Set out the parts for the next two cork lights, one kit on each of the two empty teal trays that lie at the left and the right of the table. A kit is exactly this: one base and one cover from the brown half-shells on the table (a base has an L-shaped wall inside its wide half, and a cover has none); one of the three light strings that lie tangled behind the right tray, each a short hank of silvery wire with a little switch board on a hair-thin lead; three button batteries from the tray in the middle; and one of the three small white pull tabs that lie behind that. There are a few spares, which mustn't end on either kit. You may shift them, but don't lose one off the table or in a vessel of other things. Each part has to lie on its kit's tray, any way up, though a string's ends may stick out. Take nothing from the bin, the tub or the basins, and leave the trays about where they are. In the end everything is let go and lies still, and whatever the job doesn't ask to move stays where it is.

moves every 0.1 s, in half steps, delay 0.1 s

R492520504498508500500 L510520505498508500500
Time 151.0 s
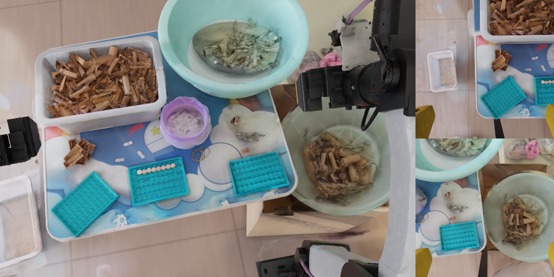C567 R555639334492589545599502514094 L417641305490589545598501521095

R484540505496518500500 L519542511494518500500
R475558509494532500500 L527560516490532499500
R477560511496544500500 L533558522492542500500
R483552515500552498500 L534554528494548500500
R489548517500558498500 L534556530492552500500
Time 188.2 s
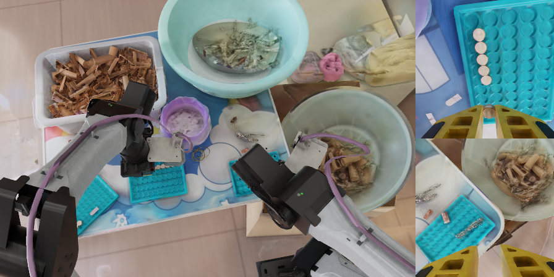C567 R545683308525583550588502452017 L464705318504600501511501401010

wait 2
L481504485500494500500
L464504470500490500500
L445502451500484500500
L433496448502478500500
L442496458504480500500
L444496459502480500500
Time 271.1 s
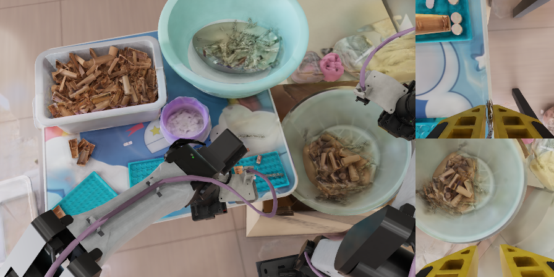C567 R590668333512595529557469576017 L501701294515599501518499402005

L424516465504474502495
L417516477502474504495
L413518487502472504495
L412520491502474506495
L410522493500476506495
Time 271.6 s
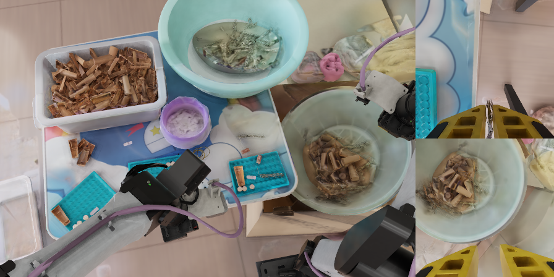C567 R590668333512595529557469576017 L486701286516599505532500405005

L408520497500478506495
L416520499498482508495
L414522501496486508495
L414524505494488508495
L428524502494490506495
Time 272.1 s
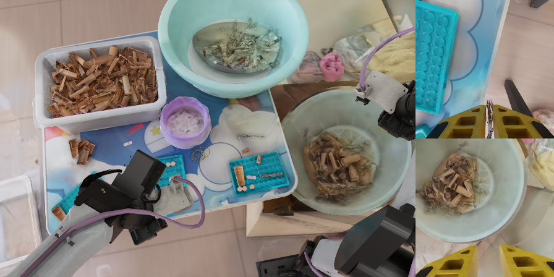C567 R590668333512595529557469576017 L470701287515598510547502412005

L432524504494494506495
L431526510492494504495
L425528520492492504495
L429532522492494502495
L443534523492498502495
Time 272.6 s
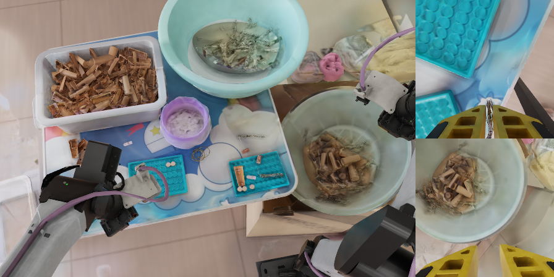C567 R590668333512595529557469576017 L454703291512599512557503418005

L454530529494500500495
L472522524
L480520529
L482520529
L482522527498502498495
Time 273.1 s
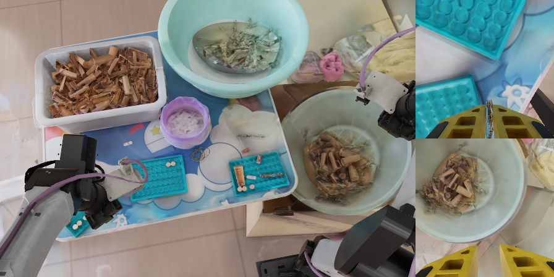C567 R590668333512595529557469576017 L446706295511599510559501419005

L485522523
L489522521
L491522519
L491522515
L493524514
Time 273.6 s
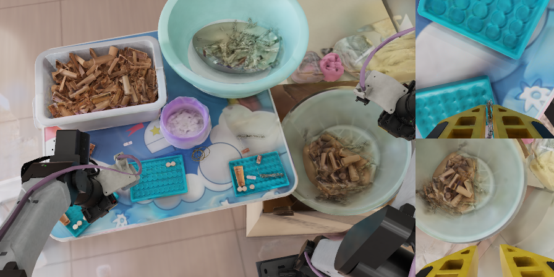C567 R590668333512595529557469576017 L443709298511599510558502419005

L495526512
L497524510
L498522506
L498518502
L498518500
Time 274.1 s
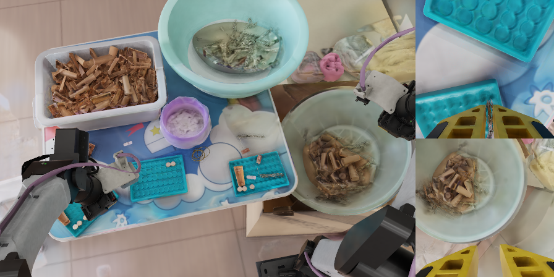C567 R590668333512595529557469576017 L443710300511599511558503419005

L500518498494498498495
L500518498494498498514
L500516498494498500513
L500510498496498500511
L500504500
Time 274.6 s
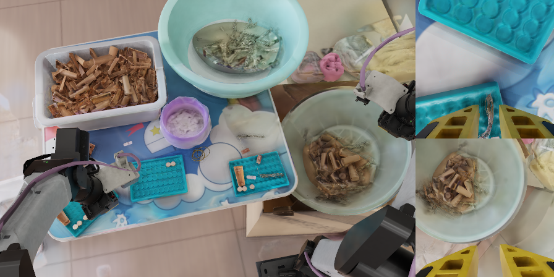C567 R590668333512595529557469576017 L443712300512599509558501419017

hold
hold
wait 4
L500486506504500500500
L499472512506500500500
L493464514508490494500
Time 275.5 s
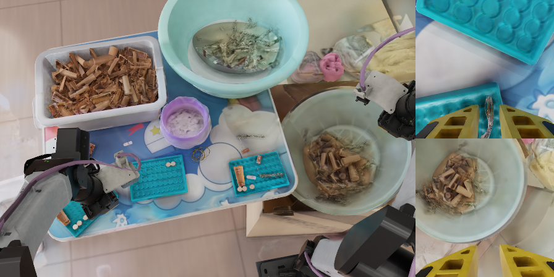C567 R590668333512595529557469576017 L443712300512599509559500419017

L487458511509478488500
L479462513511466485500
L479468519513462483500
L480474527517460481500
L480476531521460481500
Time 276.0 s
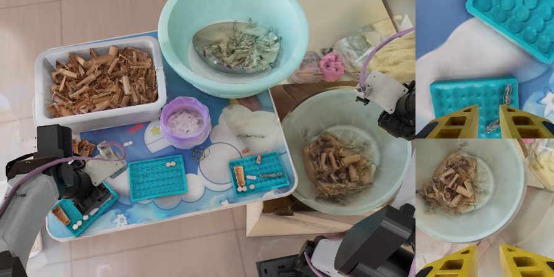C567 R590668333512595529557469576017 L439707302516597516572500430017

L480478537525458483518
L482482537527458486518
L482488533527458486510
L480488535527458486500
L478484539529456488500
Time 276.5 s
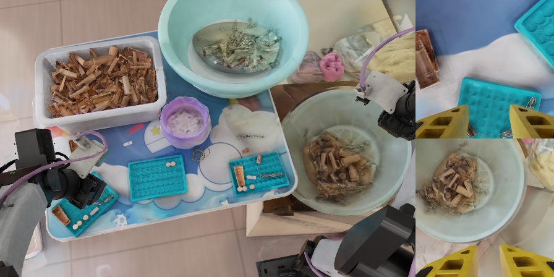C567 R590668333512595529557469576017 L435706307518593531588499452034

L475482543531456490500
L475482545533456492500
L471482544534454494500
L469480546536454496500
L465478548536452500500
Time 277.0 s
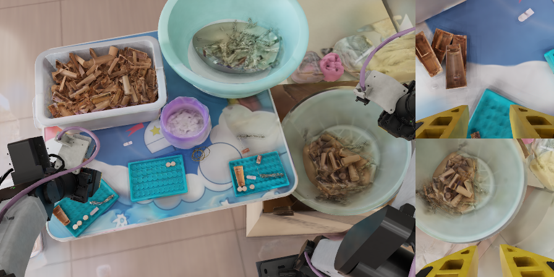C567 R590668333512595529557469576017 L432706312514587548597497477034

L459476550536452504500
L457474552538450506500
L457474554538450508500
L461472552538452508500
L467474544532464508500
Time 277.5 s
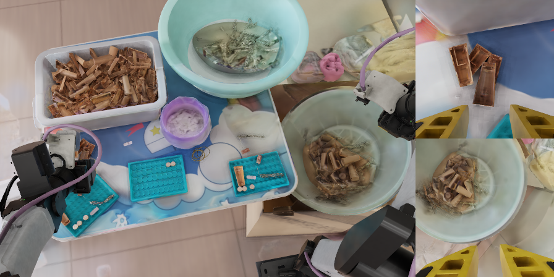C567 R590668333512595529557469576017 L427706318499578562600497505035

L468480538526468508500
L470486532521472509500
L474488529519474509500
L478490525519478509500
L479490523517482509500
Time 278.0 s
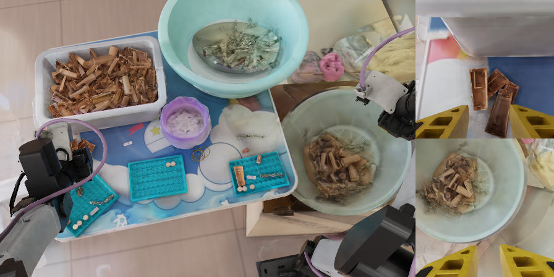C567 R590668333512595529557469576017 L424705324488572569598497521035

L481492523513488509500
L483494521512492509500
L487492517510494509500
L489486515510496509500
L489482513512496509500
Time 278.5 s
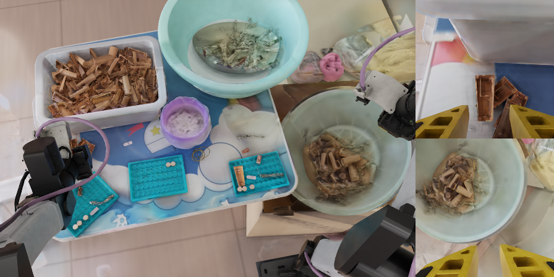C567 R590668333512595529557469576017 L422707326484570569597497525035

L491480512510496507500
L491482512510496507500
L491484510508496506500
L493484510508498506500
L496488506506498504500
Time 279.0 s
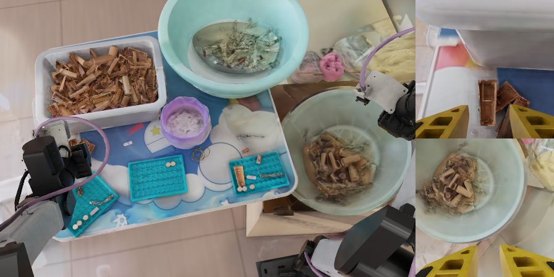C567 R590668333512595529557469576017 L421706327482568571596498526035

L500492504
hold
hold
hold
hold
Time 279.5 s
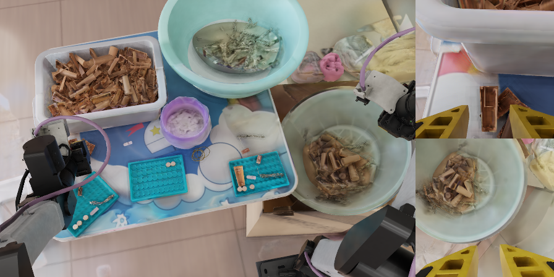C567 R590668333512595529557469576017 L421705328480567572596499527035

L498514504502496492500
L495524510505492486500
L495528510505492486500
L498534508501496488500
L497530510500498492500
L497524512
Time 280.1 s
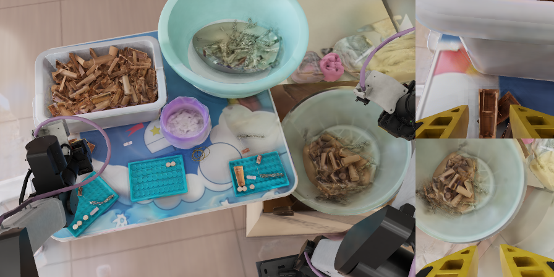C567 R590668333512595529557469576017 L421708329480566573595495530035

L498518508
L498510506
L498506506
L500508504
L500510502
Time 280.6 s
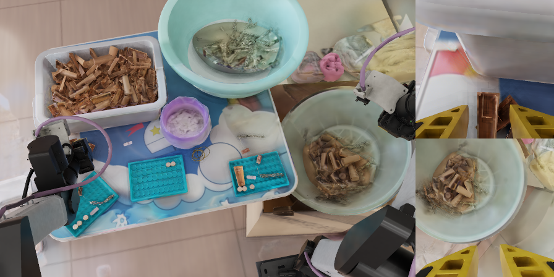C567 R590668333512595529557469576017 L420709330480565573595494531035

L500510500
L498514504
L498514508
L495512510
L495508514
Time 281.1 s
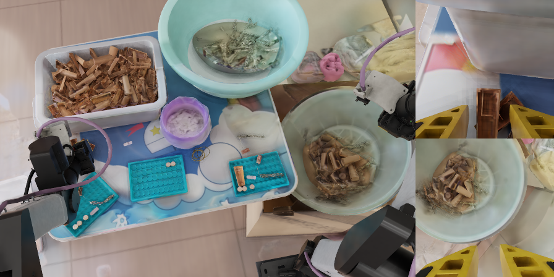C567 R590668333512595529557469576017 L421712330482567572595493530035

L495504516
L495502514
L498502508
L498500504
hold
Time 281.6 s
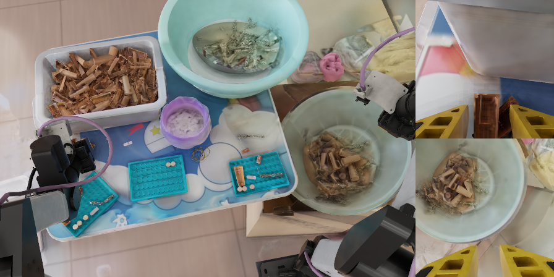C567 R590668333512595529557469576017 L420713332482566573595493530035

hold
hold
hold
hold
hold
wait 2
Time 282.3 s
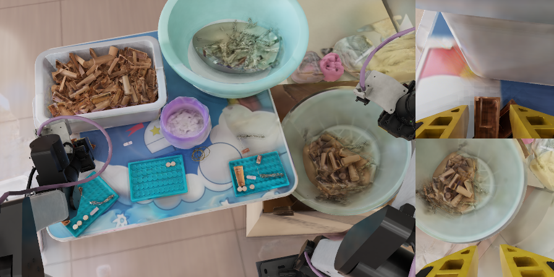C567 R590668333512595529557469576017 L420713333482566573595493530035

hold
L500502498498500500478
L500502500498500500479
L500502498498500500488
L500504498498500500494
L500504498498500500494
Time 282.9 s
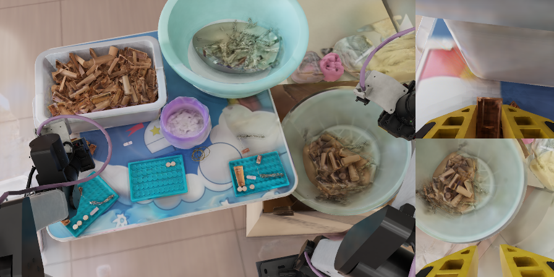C567 R590668333512595529557469576017 L420713333482566573595493530020

L500502498500500500494
L500482502502500502504
L500462506506500502500
L500440502502500502500
L500420498500500500500
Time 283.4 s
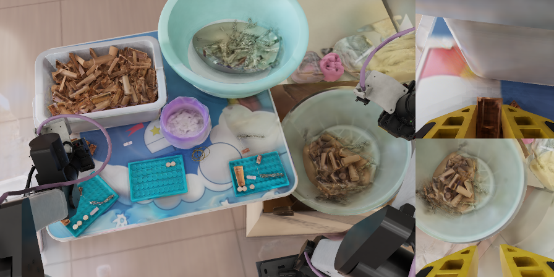C567 R590668333512595529557469576017 L420712332482567572595493531020

L500432500
L502464496
L503500488
L503508486
L502500492
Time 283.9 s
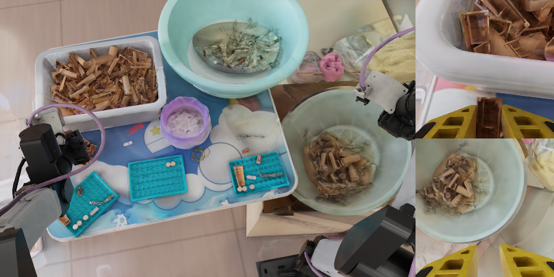C567 R590668333512595529557469576017 L420703333482566573595493530020

L502496496
L500494498
L500492500
L500492500
L500494500
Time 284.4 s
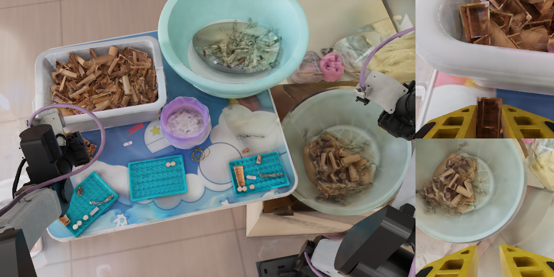C567 R590668333512595529557469576017 L420703333482567572595493531020

hold
hold
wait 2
L523504487
L543504477
L566502466
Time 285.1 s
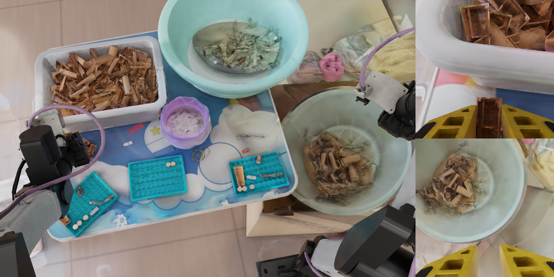C567 R590668333512595529557469576017 L421703331482567572595492530020

L576498466500500502500
L570498464
L566502462494494502500
L565508460492492502500
L567510458490492501500
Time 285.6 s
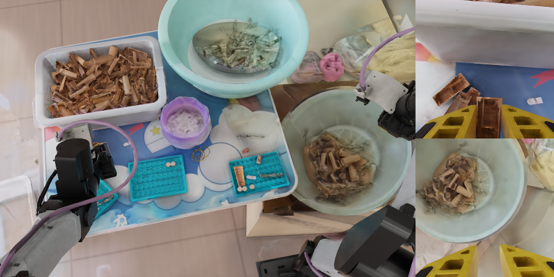C567 R590668333512595529557469576017 L438702325487566574597492524020

L540512464492490502500
L538512464492488504500
L546512465492488504500
L566510462490492505500
L544506473492492504500
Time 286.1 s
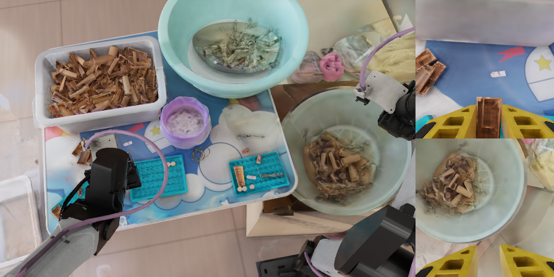C567 R590668333512595529557469576017 L452703319489569571597492523020

L539498480496488504500
L547494485498488504500
L571492482496492506500
L547498489496492506500
L543502489496488508500
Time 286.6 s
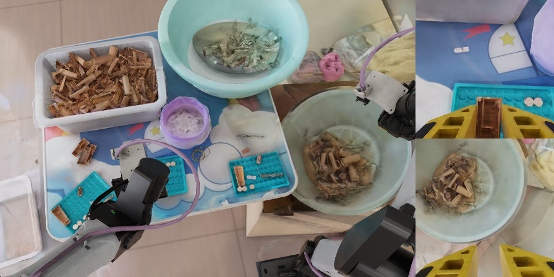C567 R590668333512595529557469576017 L467703314491572569597492521020

L547504487496488508500
L569502484494492508500
L549498491496492508500
L543500491498490508500
L549504489495492510500
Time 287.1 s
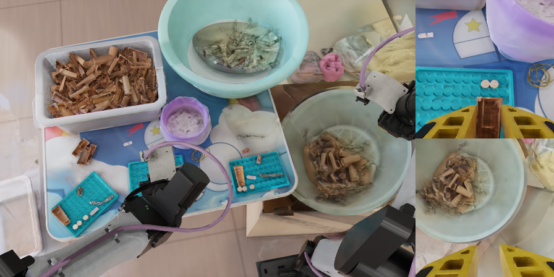C567 R590668333512595529557469576017 L480703312492574567597492522020

L569504488493494512500
L549502493495494510500
L544502495497494510500
L547506493497494512500
L566506494495496514500
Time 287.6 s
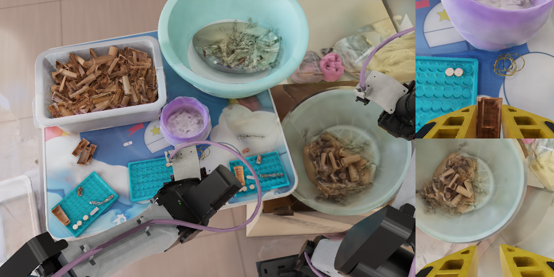C567 R590668333512595529557469576017 L493703310492576564597492522020

L576506499495498512500
L572506502495496514500
L556508501497496514500
L558510501497498516500
L558512503495498516500
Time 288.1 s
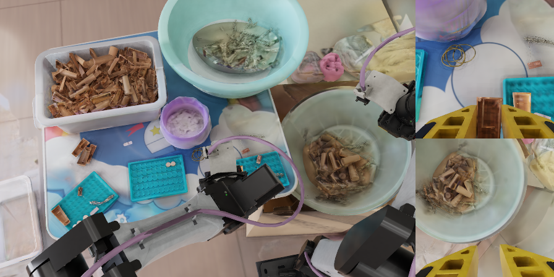C567 R590668333512595529557469576017 L511703311494579562598492521020

L548512505497498516500
L550514509497498516500
L552518507495500518500
L559520516495500516500
L559524516495502516500
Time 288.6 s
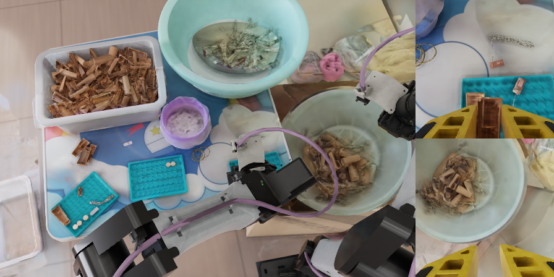C567 R590668333512595529557469576017 L525703315493580560598493520020

L547528515493500516500
L539532512493502516500
L522530503493502516500
L512534501493502516500
L510534501495502516500
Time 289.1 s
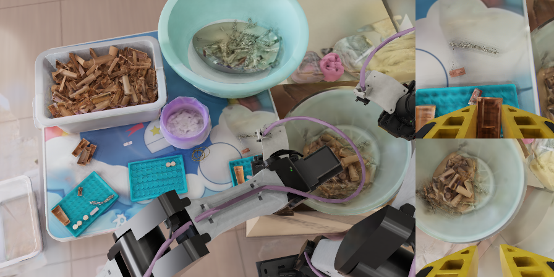C567 R590668333512595529557469576017 L536704320493580559598494520020

L514534505495502514500
L508538504495502514500
L504538502495502514500
L500536502495502514500
L500534500497502514500
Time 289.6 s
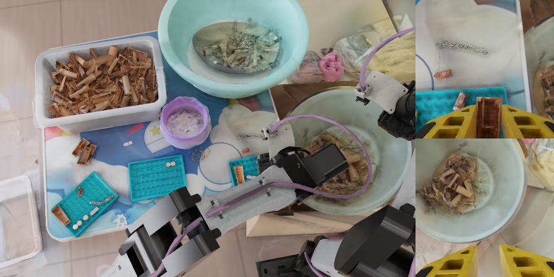C567 R590668333512595529557469576017 L540707322493581559598494520020

L498536500497502514500
L496538500497502514500
L494534498497502514500
L494530498497502512500
L496524498497502510500
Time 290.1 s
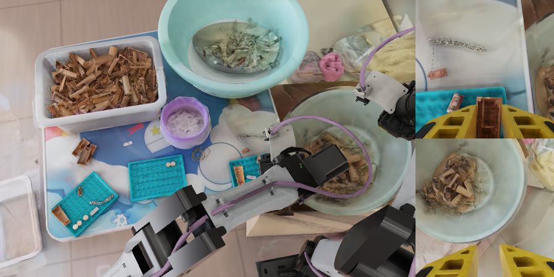C567 R590668333512595529557469576017 L540709322492581558598496520020

L496522498497500510500
L496522500499500510500
L496522500499500510514
L492522498497500512509
L490514497499500510505
L492502498502500506500
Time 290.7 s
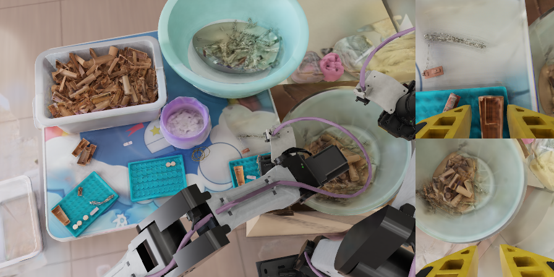C567 R590668333512595529557469576017 L540712322490582557598498519029

L494494500
L496494502
L496496502
L496496502
hold
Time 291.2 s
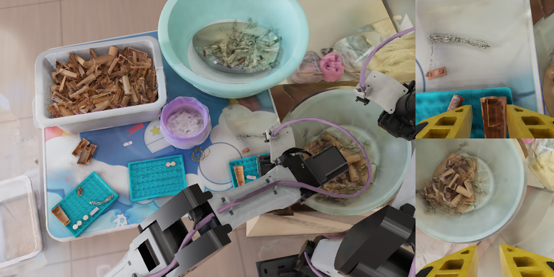C567 R590668333512595529557469576017 L540712323488581557598500520029

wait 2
L504486496
L508474494500500496500
L481466487500506500500
L455458479502512502500
L453454481502512500500
